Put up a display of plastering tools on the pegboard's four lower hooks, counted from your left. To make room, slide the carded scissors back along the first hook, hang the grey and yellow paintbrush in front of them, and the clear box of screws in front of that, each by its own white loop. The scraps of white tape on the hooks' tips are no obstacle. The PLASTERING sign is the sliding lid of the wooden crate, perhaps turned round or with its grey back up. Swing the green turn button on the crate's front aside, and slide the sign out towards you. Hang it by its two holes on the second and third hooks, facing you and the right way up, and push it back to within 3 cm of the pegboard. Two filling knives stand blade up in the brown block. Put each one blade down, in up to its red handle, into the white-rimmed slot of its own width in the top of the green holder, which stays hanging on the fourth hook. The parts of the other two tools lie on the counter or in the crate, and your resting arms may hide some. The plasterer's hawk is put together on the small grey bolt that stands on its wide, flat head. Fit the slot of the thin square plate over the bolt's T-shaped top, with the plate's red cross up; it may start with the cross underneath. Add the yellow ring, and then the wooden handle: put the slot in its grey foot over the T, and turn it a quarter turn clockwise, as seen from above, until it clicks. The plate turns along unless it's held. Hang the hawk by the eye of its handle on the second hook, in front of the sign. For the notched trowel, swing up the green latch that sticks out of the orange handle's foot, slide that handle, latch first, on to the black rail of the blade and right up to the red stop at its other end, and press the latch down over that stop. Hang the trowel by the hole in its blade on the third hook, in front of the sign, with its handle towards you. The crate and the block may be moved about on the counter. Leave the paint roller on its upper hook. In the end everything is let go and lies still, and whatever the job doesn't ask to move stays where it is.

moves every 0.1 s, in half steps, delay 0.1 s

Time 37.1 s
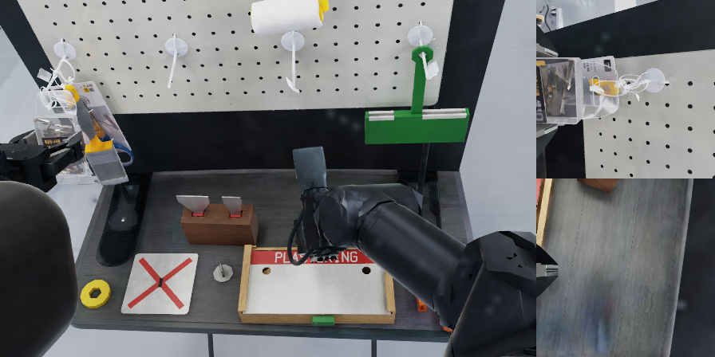C550 R497714385496588547600500507000e535624297 L406644394517538591598500482062e332613289

R498508474 L504514522516500497490
R497506468 L506518524518500497490
R497504460 L506516522520500496490
R497504456 L505512518520500496490
R496504454 L505514514516500497490
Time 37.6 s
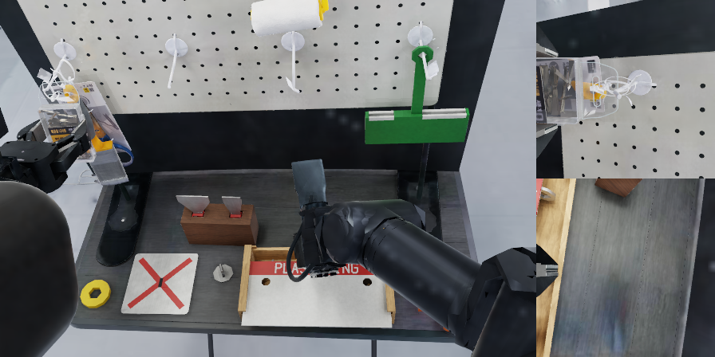C550 R496715378497588547600500507000e539625293 L406644401517521596598500482062e335618289

R496504454 L505516512514500497490
R498490474 L504512506508500497490
R499478492 L504510500
R502472506 L504502498
R503480508
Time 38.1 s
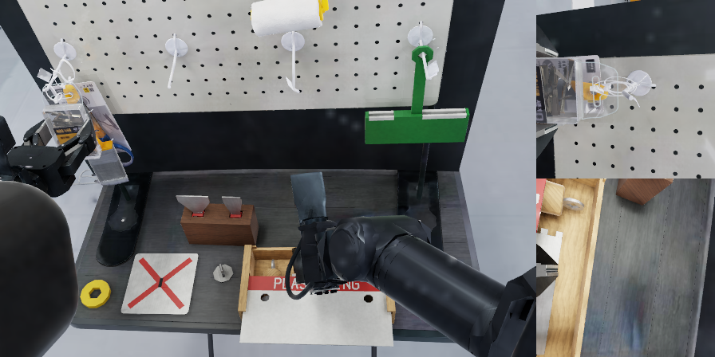C550 R496713372496589546600500508000e544625289 L406646403518513598598500482062e338622288

R502484506
R500484504
R502482506
R500482506
R502482506
